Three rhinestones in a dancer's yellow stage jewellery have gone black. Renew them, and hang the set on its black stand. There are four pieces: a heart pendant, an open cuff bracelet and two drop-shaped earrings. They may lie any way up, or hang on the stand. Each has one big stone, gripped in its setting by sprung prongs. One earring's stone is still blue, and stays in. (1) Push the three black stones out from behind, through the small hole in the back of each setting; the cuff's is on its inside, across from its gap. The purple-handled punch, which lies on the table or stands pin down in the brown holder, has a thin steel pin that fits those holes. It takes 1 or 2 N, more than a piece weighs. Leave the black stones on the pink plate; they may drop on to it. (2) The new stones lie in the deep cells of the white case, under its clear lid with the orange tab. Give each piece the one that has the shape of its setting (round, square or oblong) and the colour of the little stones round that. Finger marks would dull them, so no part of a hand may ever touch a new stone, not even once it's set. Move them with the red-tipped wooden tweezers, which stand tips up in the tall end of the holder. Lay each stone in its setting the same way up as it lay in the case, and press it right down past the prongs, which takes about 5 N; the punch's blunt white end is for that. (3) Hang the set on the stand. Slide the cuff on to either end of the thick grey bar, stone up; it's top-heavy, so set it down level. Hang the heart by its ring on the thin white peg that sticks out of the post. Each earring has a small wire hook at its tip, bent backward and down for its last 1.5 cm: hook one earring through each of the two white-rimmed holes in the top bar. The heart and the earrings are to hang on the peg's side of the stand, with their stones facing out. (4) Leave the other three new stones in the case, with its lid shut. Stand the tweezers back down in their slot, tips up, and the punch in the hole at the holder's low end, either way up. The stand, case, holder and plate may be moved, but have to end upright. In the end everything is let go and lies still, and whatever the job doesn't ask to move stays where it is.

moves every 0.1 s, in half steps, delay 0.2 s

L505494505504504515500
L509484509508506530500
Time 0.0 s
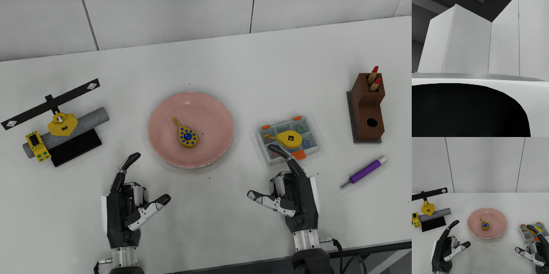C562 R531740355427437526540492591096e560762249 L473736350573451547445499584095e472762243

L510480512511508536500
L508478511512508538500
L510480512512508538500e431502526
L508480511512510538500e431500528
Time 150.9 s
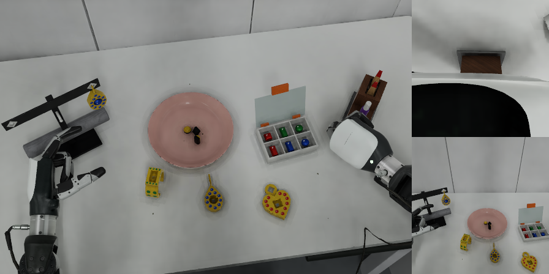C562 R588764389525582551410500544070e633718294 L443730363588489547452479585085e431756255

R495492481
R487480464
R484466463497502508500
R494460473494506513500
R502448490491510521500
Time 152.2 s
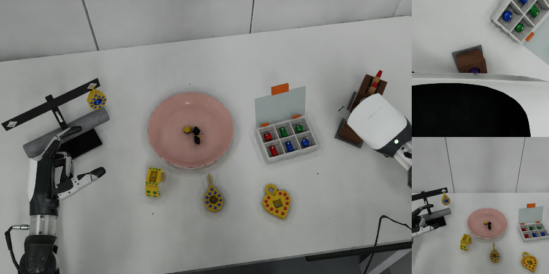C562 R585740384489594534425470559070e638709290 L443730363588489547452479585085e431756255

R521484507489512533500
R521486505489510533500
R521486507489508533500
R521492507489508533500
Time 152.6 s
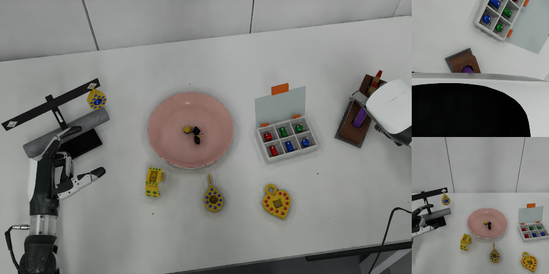C562 R587735386468591527439458567070e639709289 L443730363588489547452479585085e431756255

R523494508488510535500
R523498508488510535500
R521502507488508535500
R521504507488508535495
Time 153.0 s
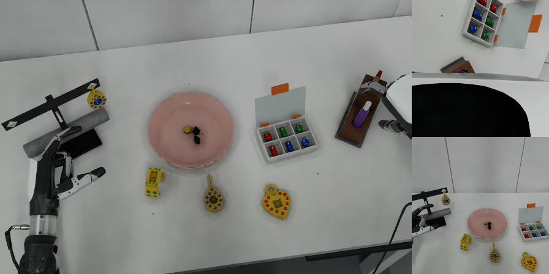C562 R591732387448582523455450574070e639711287 L443730363588489547452479585085e431756255

R523506508488508535495
R523508508488508535500
R521508509488508535500
R521512509488508535500
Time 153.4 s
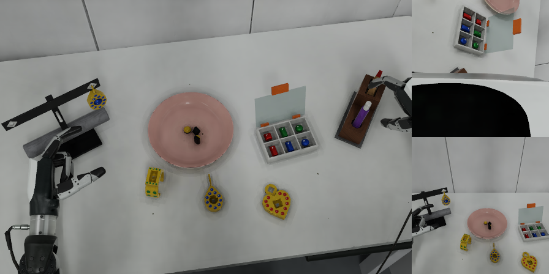C562 R594732389429568520472447580068e637714287 L443730363588489547452479585085e431756255

R521514509488508535500
R521518509487508534500
R521520509487508534500
R520520511488506535494
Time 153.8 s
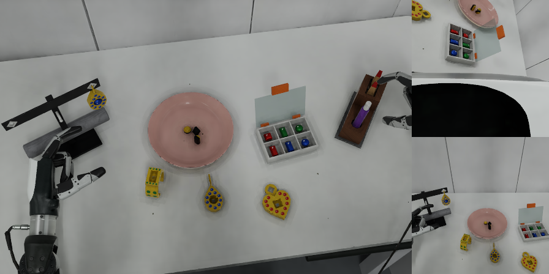C562 R597732391415549520490448585068e635718287 L443730363588489547452479585085e431756255

R518520513488506537494
R518520515488508537500
R518518515488508535500
R516516517488506535500
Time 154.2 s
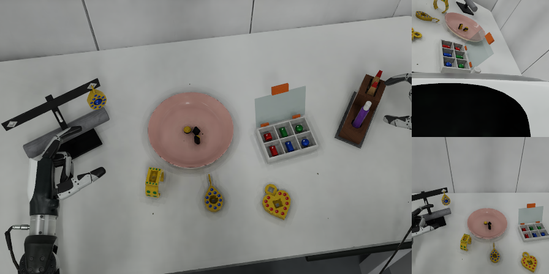C562 R601736393406527521507456589062e632723289 L443730363588489547452479585085e431756255

R515516519488506535500e467536515
R513516520490508535500e463538516
R513514520490510539500
R515520523488508537500
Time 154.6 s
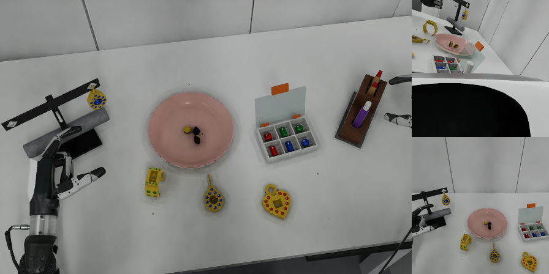C562 R604738396403505524521466592062e627728291 L443730363588489547452479585085e431756255

R514522525488508537500
R512518526488508537500
R508518526486508536500
R506516525489508533500e461520526
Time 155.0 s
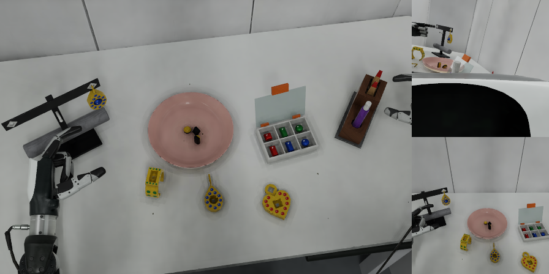C562 R606741400406482530533480592062e621733295 L443730363588489547452479585085e431756255

R504514523492506527500e463518527
R505510521494506525500
R504504513496504515500
R498504510496502510500
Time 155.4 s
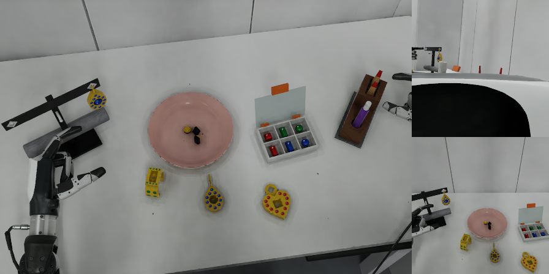C562 R608744404413466536540494591062e616736299 L443730363588489547452479585085e431756255

R494506511496502510500
R492510513496502510500
R492510513496502512500
R494506511496502510500
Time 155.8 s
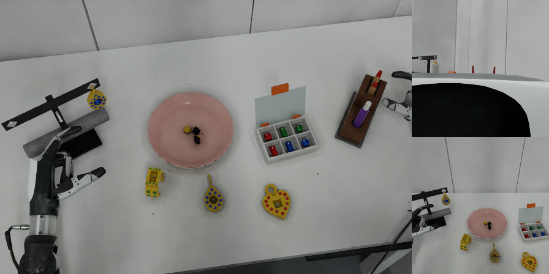C562 R607745406416462538542498591062e613736301 L443730363588489547452479585085e431756255

R495504505
hold
hold
hold
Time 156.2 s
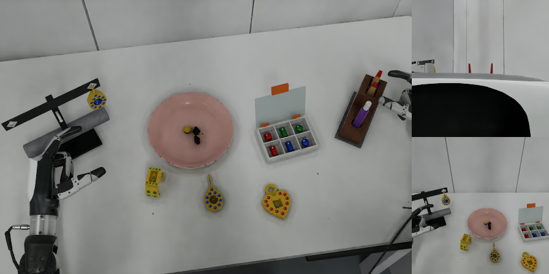C562 R606745407418459539542501591062e612737302 L443730363588489547452479585085e431756255

hold
R489506506502502500500
R480510509
R474510508
R483504505
R487502506502502498500
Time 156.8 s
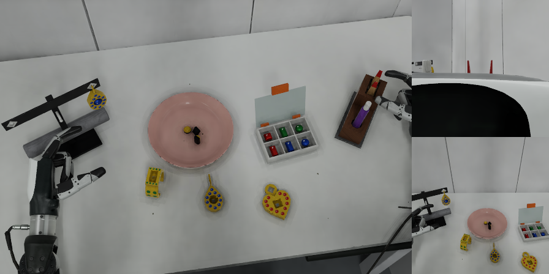C562 R603747409419458540543501590062e610738303 L443730363588489547452479585085e431756255

R487502506
R483504505
R487502504
R489502506
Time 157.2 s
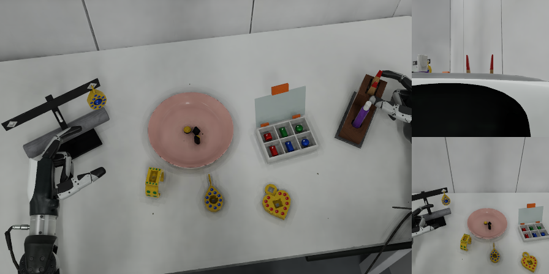C562 R601748410419458541544501590062e608739304 L443730363588489547452479585085e431756255

R489504506e481508507
R489504504e483508505
R495496503504502503485
R500498500502500500485
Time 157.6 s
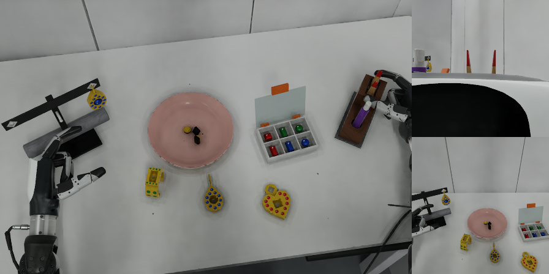C562 R599749411418458540544500590061e606739305 L443730363588489547452479585085e431756255

hold
hold
hold
hold
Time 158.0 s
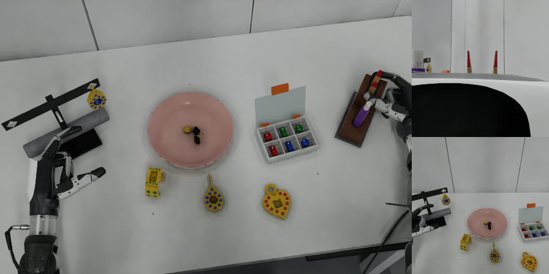C562 R599749411419458540544500590046e605740305 L443730363588489547452479585085e431756255

R502502500500502500490
R500502500500500500490
hold
hold
hold
